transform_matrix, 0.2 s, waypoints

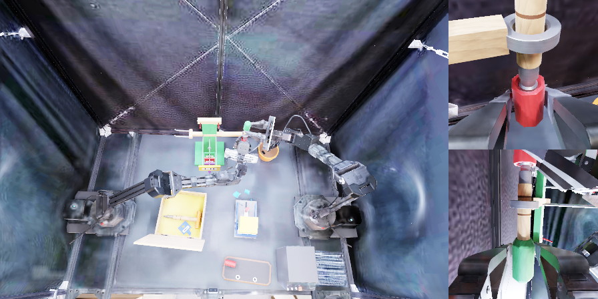R 329 -132 258, 24 97 -10, -97 24 -3, 28. L 328 -125 146, 95 -18 -24, -18 -98 3, 23. Camera -228 18 1229, 42 -4 -91, 1 -100 5
right matrix: 0.010 -0.971 0.238 0.329 -0.104 0.236 0.966 -0.132 -0.995 -0.035 -0.098 0.258; gripper: 0.028
left matrix: 0.241 -0.181 0.954 0.328 -0.011 -0.983 -0.184 -0.125 0.971 0.034 -0.238 0.146; gripper: 0.023

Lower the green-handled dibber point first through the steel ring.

right matrix: 0.010 -0.971 0.238 0.329 -0.106 0.235 0.966 -0.131 -0.994 -0.035 -0.100 0.258; gripper: 0.000
left matrix: 0.153 -0.182 0.971 0.328 -0.072 -0.982 -0.173 -0.125 0.986 -0.043 -0.163 0.165; gripper: 0.000
